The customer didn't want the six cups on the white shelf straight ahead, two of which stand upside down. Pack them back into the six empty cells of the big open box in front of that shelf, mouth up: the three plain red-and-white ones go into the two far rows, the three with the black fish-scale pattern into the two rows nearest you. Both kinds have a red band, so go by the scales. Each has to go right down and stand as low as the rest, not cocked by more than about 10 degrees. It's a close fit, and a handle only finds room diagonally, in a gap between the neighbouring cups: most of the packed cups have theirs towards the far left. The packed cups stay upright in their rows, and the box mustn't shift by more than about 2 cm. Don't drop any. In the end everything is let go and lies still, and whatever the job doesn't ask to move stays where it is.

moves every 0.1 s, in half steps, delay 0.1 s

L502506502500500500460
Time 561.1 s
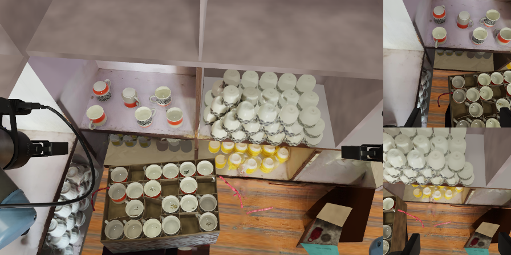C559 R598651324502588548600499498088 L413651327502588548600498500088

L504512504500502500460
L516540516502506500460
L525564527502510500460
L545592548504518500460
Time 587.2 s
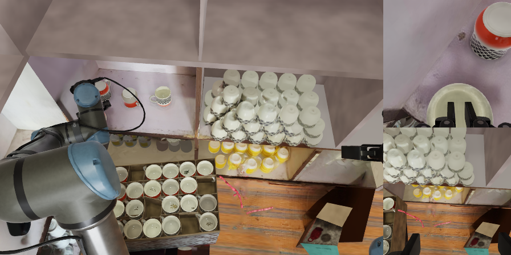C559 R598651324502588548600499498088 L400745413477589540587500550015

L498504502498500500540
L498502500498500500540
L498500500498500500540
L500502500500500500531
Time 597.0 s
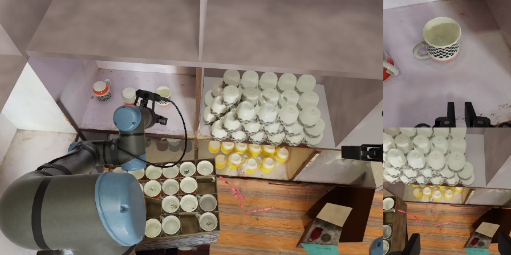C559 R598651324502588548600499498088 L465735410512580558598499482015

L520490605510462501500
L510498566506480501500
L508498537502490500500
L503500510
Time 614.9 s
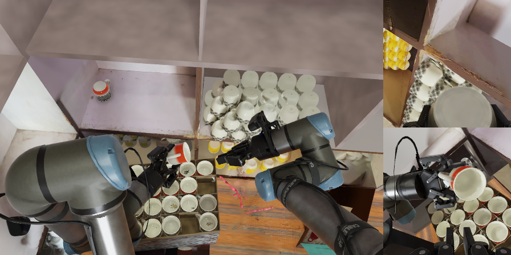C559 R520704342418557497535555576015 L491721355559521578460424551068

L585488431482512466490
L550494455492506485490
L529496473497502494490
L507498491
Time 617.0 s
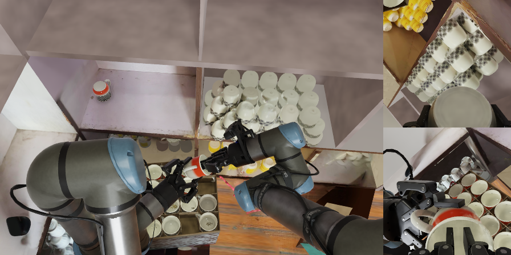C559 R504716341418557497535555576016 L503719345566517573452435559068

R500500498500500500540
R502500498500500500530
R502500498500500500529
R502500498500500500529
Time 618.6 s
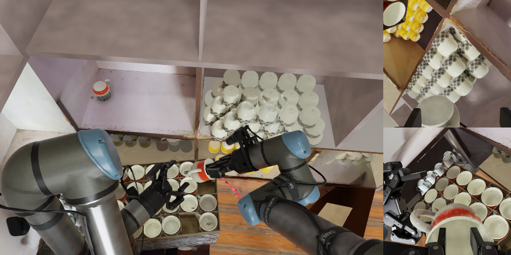C559 R510720338431572511561548563031 L487719342561520577457427553088

R515632540464590425528 L373526568528480568500
R515634546456592428528 L373524574528480574500
R513634544447590437528 L372524580523482579500
R512630536444586447528 L374524582519484581500
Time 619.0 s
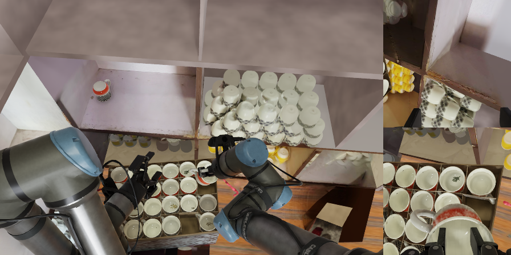C559 R513744345480597515598519507031 L464724354539528588489407535088

R508610521454566464528 L377524588515486582500
R506590517466548478528 L379524591510488584500
R503554506483522490528 L384524595504490585500
R502530504492510497528 L386524597498492586500
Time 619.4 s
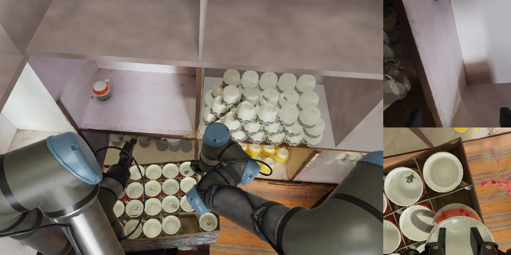C559 R514762348499600494596499471031 L441728371514536592536411529088

R500510500500500500528 L393522604492494586500
R500506502500500500528 L397522607488496587500
R502504500500500500528 L404520612484498587500
R502502500500500500528 L408522616478498586500
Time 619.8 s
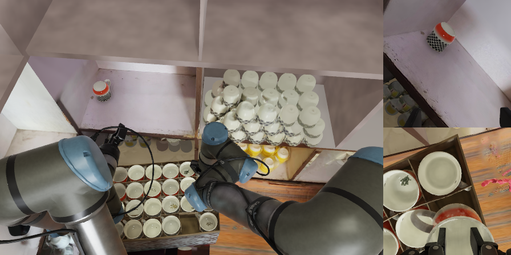C559 R514762348499600494596499471031 L422732390489543590575445536088

R502502500500500500528 L421520624475500580500
R500500502500500500528 L431518629471500575500
R500500502500502500528 L446516633478500554500
R500500502500500500528 L458516634481500538500
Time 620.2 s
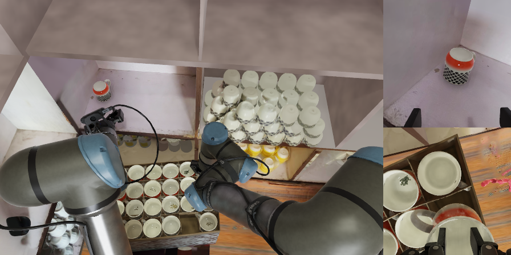C559 R514763348499600494596500471031 L408735414467546582591492541088

R502502500500500500528 L476512620492500515500
R502502500500500500528 L490510606495502507500
R500500500500500500528 L498506566
R500500500500500500528 L501504540
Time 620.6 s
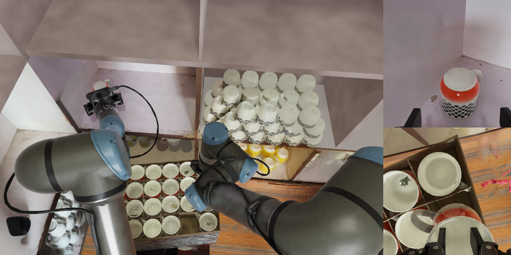C559 R514763349499600494596500471031 L405736433464547581591499541088

R500500500500500500528 L503504510
R500500500500500500528 L503504506
R500500498500500500528 L502504500
R500500498500500500528 L502504500
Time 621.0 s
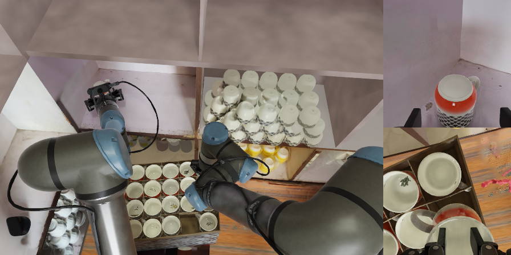C559 R514763348499600494596499471031 L405736435464547581591499541088

R500500500500500500528 L502504498
R498498502500500500528 L502504498
R498498500500500500528
R500500500500500500528
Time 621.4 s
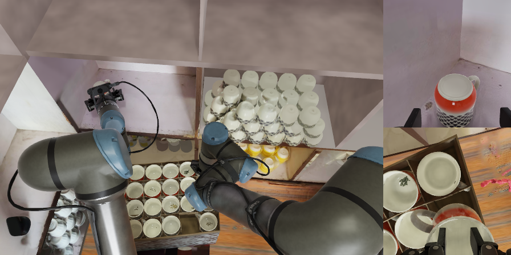C559 R514763349499600494596499471031 L405737435464547581591499541088

R500500500500500500528
R500500500500500500528
R500500500500500500528
R500502500500500500528 L497504506
R500504500500500500528 L495506509
R500514500500502500528 L485518528
R502522498500502500528 L477526544
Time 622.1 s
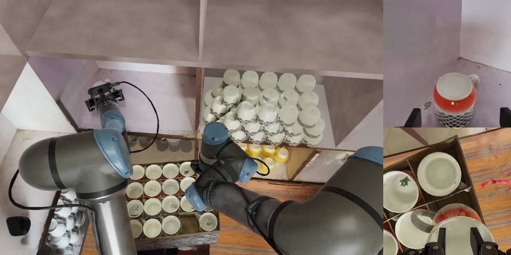C559 R514763349499600494596500471031 L404738436464547580591499541088

R502532498500502498528 L469536557
R502536498500500498528 L469536559
R500542498500500500528 L472530549
R500542496500500500528 L477522540
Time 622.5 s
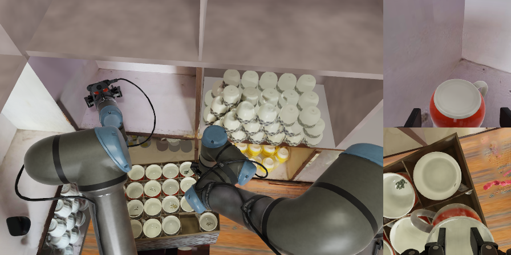C559 R514769349499600494595499470031 L399745446464547580591499541088

R501546494500500500528 L487512523
R501548494500500500528 L492506513
R501550494498500500528 L496502504500498500463
R498548496498500500528 L498500502500498500463
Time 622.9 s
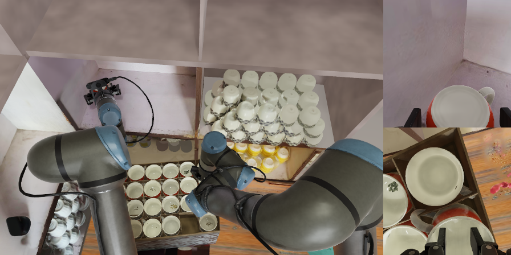C559 R514777348499600494595500470031 L398747449464547580591500541087

R500538496498500500528 L498498502500498500464
R498530498500500500528 L500498502500500500480
R500518498500500500528 L498498502500500500483
R500512498500500498528 L498498502502500500483
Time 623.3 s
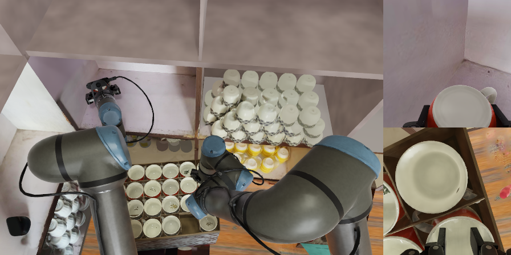C559 R514783348499600494595499470031 L398747449464548580591500542068

R500504498500500500483 L498498502502500500483
R502502498500500500483
R500502498500500500483
hold
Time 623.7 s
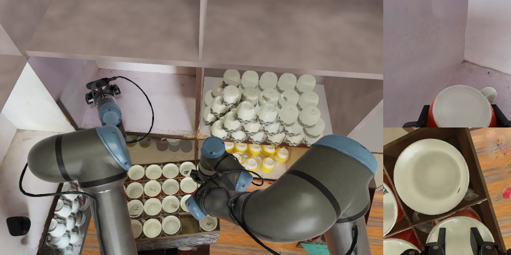C559 R514783347499600494595499470026 L398747450464547580591499542068

R502502500500500500489
hold
hold
R500500500
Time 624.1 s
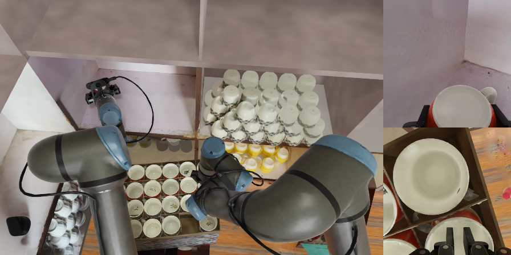C559 R514784347499600494595500470015 L398747450464547580591499542068

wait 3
R500494500 L500498500
R500490500 L500494498
R500468502 L503484488
R500450504 L505474478
R502422504 L508468449502500496490
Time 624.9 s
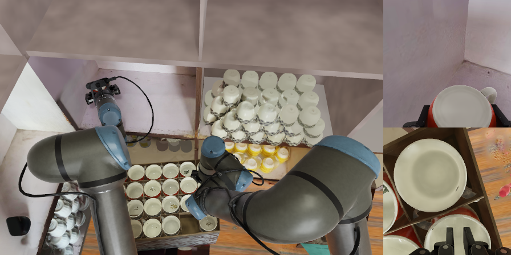C559 R514779347499600494595499470015 L398745448464547580591499542068

R504408504 L511470427505500495490
R510384501501500506500 L519472391510500479490
R516370498501500510500 L526470378516500466490
R519354494502500532500 L542468366525500444490
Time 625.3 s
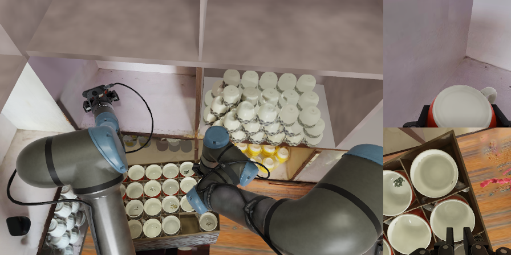C559 R516761347496600494595502470015 L401741431469547583590487541068

R519350490502500553500 L552468367528500437490
R520346488503500579500 L568468369524502428490
R520344486502500589500 L575468372520502428490
R518344486503502591500 L588468381517504427490
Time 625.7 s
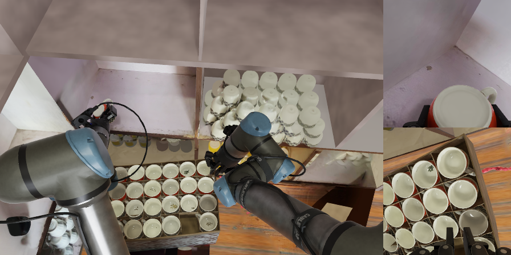C559 R519734345456590495586541470015 L412735407489542590576445535068

R514346485502502589500 L594470386515504427490
R504368486502502569500 L605470393511506427490
R496388485502500549500 L611470398507506426490
R489432489501500522500 L618472405500508428490
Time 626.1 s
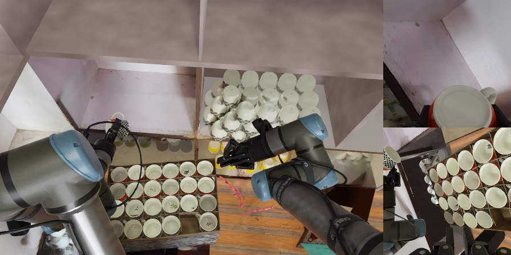C559 R521709343421561496559575469015 L431731387510536593543414528068

R491460493501500510500 L619472409498510427490
R494488497 L625474416494512429490
R496492500 L628476420490512430490
R498496500 L634478425484516432490
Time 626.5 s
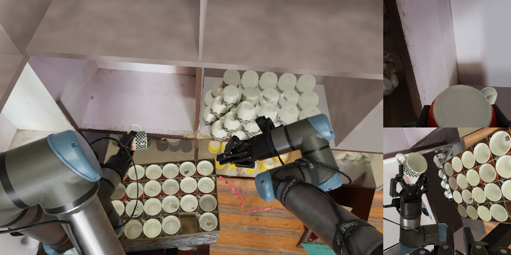C559 R520705342418557496556577469015 L453726372531529590503405530068

R498496500 L635478427482516431490
L637480431478518433490
L639482432475518435490
L637484433473520440490
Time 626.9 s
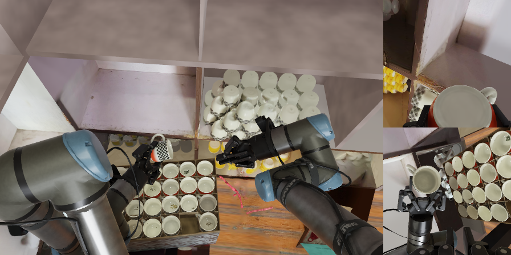C559 R520705342418557496556577469015 L477722359552523583468416543068

L633484433472520446490
L614488439478516463490
L597490443485510474490
L559496463493504489490
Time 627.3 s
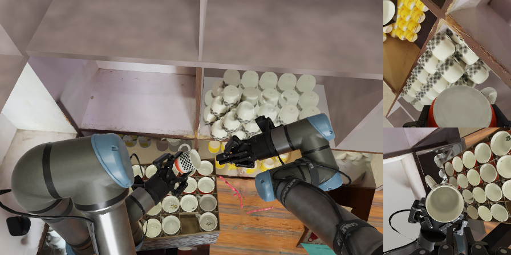C559 R520704342418557496556577470015 L499719348565518574453433558068

L535498476497502494490
L511500491
L507500495
hold
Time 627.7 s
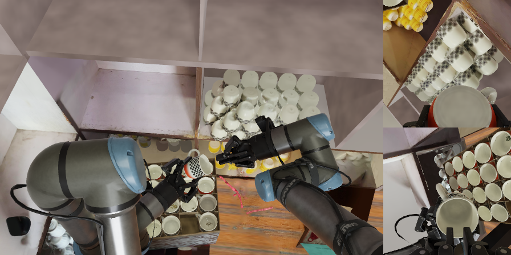C559 R520704342418557496556577470015 L503719345566517573452435559068

hold
R496504500
R492506499
R478518499
R466530496
R456540495
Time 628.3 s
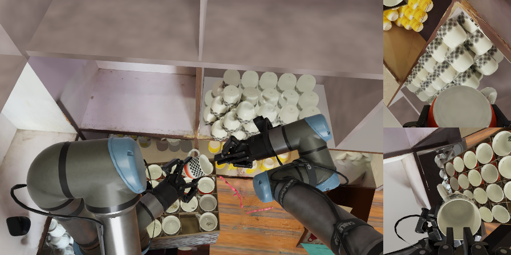C559 R516706342418557497555578470015 L503719345566517573452435559068

R452542494
R456540497
R458536495
R466528496
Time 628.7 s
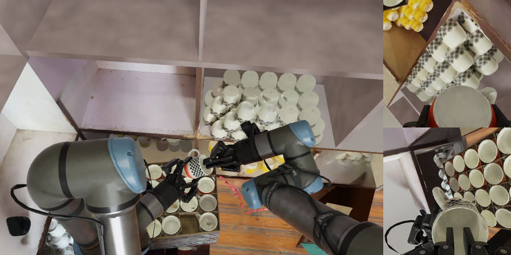C559 R508713341418557497555578470015 L503719345566517573452435559068

R468526496
R480518498
R488514499
R498506500500500500540
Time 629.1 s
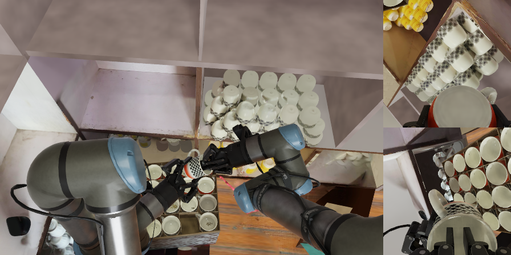C559 R504716341418557497555578470015 L503719345566517573452435559068

R500506500500500500540
R500504500500500500540
R500502500500500500531
R500500500500500500528
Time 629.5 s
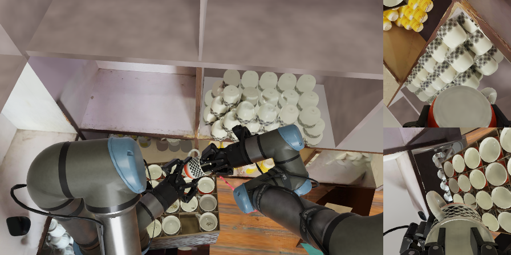C559 R504717341418557497556578470031 L503719345566517573451435559068

R500500498500500500528
R500500500500500500528 L500500500500500500520
R500500500500500500528 L500500500500500500520
R500500500498500500528 L500500500500500500520
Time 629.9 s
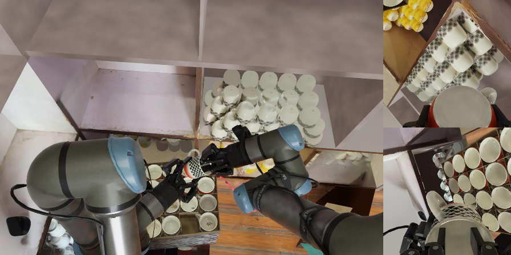C559 R504716341418557497556578470031 L503719345566517573452435559077

R500500500498500500528 L500500500500500500511
R502498500500500500528 L496498496
R508494501500500500528 L493498491
R519490494500498498528 L474494479502500502500
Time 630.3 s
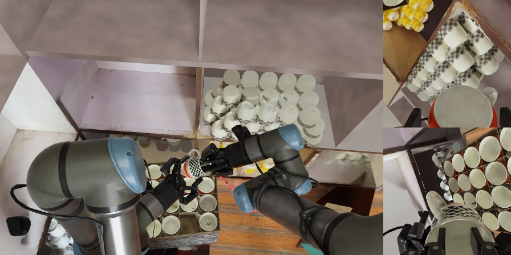C559 R504716341418557496556578470031 L503719344566517573452436559088

R527490489499498494528 L461490469
R518512466502488480528 L438490477511496523500
R504536446502480468528 L430490494521494541500
R481572419506464448528 L412494512538494575500
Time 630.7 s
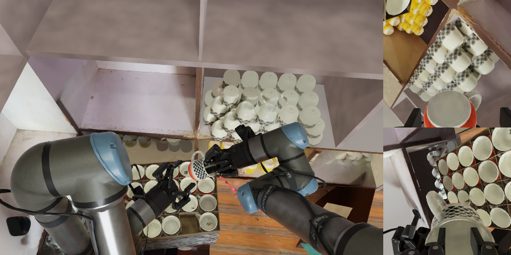C559 R507718336425566492565571474031 L494718340563521575459427555088

R470592410509458439528 L403496519543496594500
R463614407518450430528 L393498516545502612500
R466620413522450428528 L392498510539508615500
R470624428526450431528 L389500503530518620500
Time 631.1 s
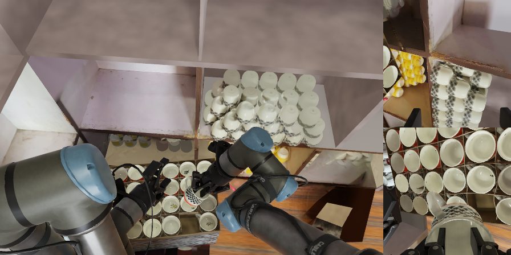C559 R501736320462591483592539502031 L476718343546535582515406532088

R475624439528454435528 L389500499524524622500
R485608460523466454528 L390500495516534621500
R489590473518476468528 L390500493510540620500
R497556490508490487528 L394500492501548613500
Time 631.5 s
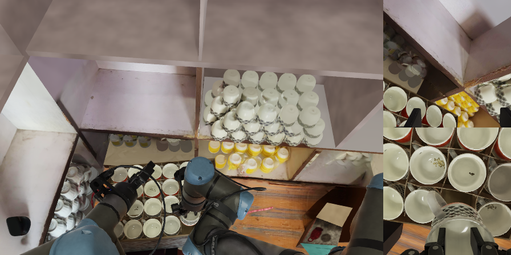C559 R497756311496600493596506528031 L456718342527554580580441512088

R499534494503494492528 L394500490495552608500
R502512498500500500528 L407500489490546583500
R502506498500500498528 L419500489491538561500
R502502498500500500528 L448500494494520532500
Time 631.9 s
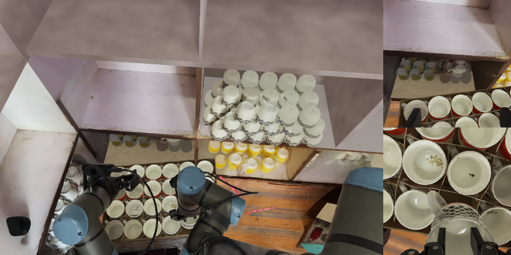C559 R497760311499600494595503530031 L439719340515569570599493486088

R500500500500500500528 L470498497498510516500
R502500500500500500528 L490498501
R502500500500500498528 L494498501
R502500500498500498528 L498496502
